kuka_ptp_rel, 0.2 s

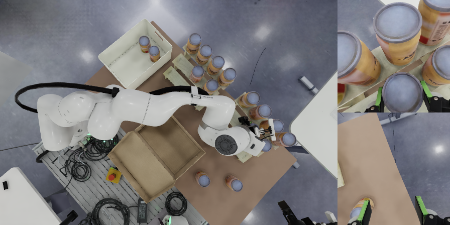R joints -1 -29 -15 -140 -9 130 9, 459 -556 251, 28 -9 -96, -30 -96 0, 76. L joints -29 50 -34 -57 55 135 -41, 630 -245 189, 56 -31 -77, -48 -88 0, 64. Camera 323 12 1033, 10 9 -99, 72 -70 1

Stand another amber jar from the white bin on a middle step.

R: GRIP(75.8)
L: PTP_REL {A1 0.04, A2 0.04, A3 0.06, A4 -0.12, A5 -0.13, A6 0.03, A7 0.08}
L: GRIP(76.9)
